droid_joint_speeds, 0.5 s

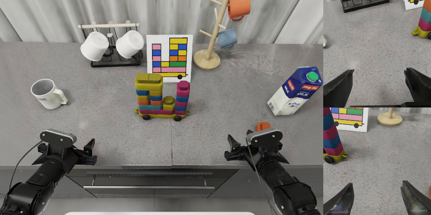R joints 9 43 -29 1 17 -1, 263 -244 135, 88 17 -44, 20 -98 2, 64. L joints -14 43 -29 4 20 0, 255 245 117, 84 -14 -52, -20 -98 -8, 61. Camera -3 5 697, 55 -1 -84, 0 -100 1

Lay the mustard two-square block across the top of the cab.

[0.00, 0.00, 0.00, 0.00, 0.00, 0.00, 0.35, 0.00, -0.01, 0.01, 0.01, -0.01, -0.02, 0.39]
